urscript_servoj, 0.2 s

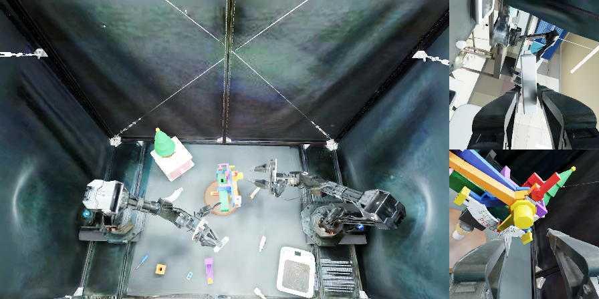R joints -44 -17 57 -57 -46 -6, 157 -109 238, 10 98 -15, 70 4 71, 41. L joints -1 8 49 34 -58 -127, -121 19 193, -50 -87 -7, 25 -22 94, 15. Camera -217 19 1256, 44 -1 -90, 1 -100 2
servoj([-0.7618, -0.2999, 1.0028, -0.9903, -0.8092, -0.1031]) # right
rq_move(87) # right
servoj([-0.0214, 0.1400, 0.8509, 0.5951, -1.0096, -2.2108]) # left
rq_move(194) # left

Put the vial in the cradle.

servoj([-0.7597, -0.2980, 1.0048, -0.9962, -0.8089, -0.0976]) # right
rq_move(255) # left
